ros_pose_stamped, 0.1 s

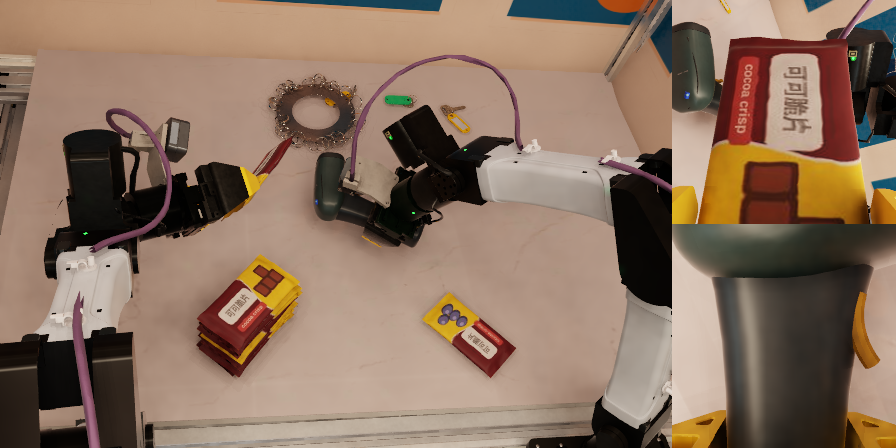R 368 -39 59, 34 30 -89, 89 -40 20, 39. L 291 174 217, 43 -89 -18, -35 -34 87, 65. Camera -239 205 887, 58 -18 -80, -10 -98 14
right_pose: {position: {x: 0.3684, y: -0.0392, z: 0.0590}, orientation: {x: -0.804, y: -0.547, z: -0.229, w: 0.030}}
right_gripper: {position: 0.0387}
left_pose: {position: {x: 0.2911, y: 0.1743, z: 0.2172}, orientation: {x: 0.768, y: -0.012, z: 0.287, w: 0.572}}
left_gripper: {position: 0.0654}

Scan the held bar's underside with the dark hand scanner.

right_pose: {position: {x: 0.3609, y: -0.0309, z: 0.0990}, orientation: {x: -0.707, y: -0.642, z: -0.291, w: 0.057}}
right_gripper: {position: 0.0000}
left_pose: {position: {x: 0.2909, y: 0.1742, z: 0.2173}, orientation: {x: 0.768, y: -0.012, z: 0.287, w: 0.573}}
left_gripper: {position: 0.0239}
